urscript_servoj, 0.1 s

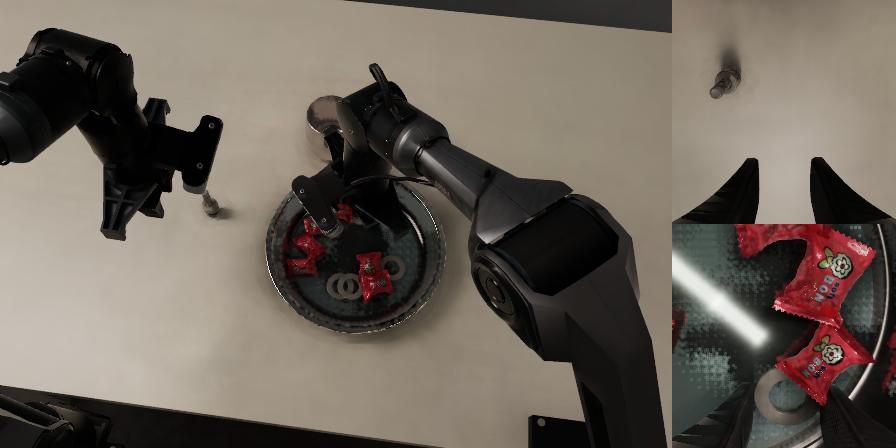R joints 40 133 -99 2 61 -92, 349 -7 15, 2 1 -100, 76 65 2, 36. L joints -6 92 -64 -2 68 80, 274 228 132, -1 0 -100, -100 4 1, 27. Camera -13 -19 741, 42 6 -91, 13 -99 0
servoj([0.6930, 2.3253, -1.7295, 0.0434, 1.0710, -1.6065]) # right
rq_move(164) # right
servoj([-0.1117, 1.6119, -1.1220, -0.0264, 1.1937, 1.3942]) # left
rq_move(185) # left

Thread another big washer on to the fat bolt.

servoj([0.6827, 2.2945, -1.6770, 0.0429, 1.0595, -1.6169]) # right
rq_move(191) # right
rq_move(187) # left
